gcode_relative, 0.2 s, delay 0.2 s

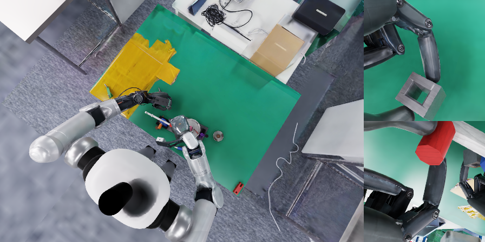R 343 35 154, 9 31 -95, 57 76 30, 18, tips 69 131 57, 54 126 141, 33 96 74, 11 104 76, -12 113 68. L 428 133 67, -19 -75 -64, -98 22 3, 26, tips 46 -127 87, 4 -132 147, -10 -96 73, -31 -98 75, -50 -97 68. Camera 291 -68 1117, 11 7 -99, 59 -80 1

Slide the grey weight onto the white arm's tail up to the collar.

T1 G91 G1 X0.0 Y0.0 Z0.0 A0.0 B0.0 C0.0 S9.0
T2 G91 G1 X-10.8 Y30.8 Z15.4 A-9.5 B-0.2 C3.9 S11.9
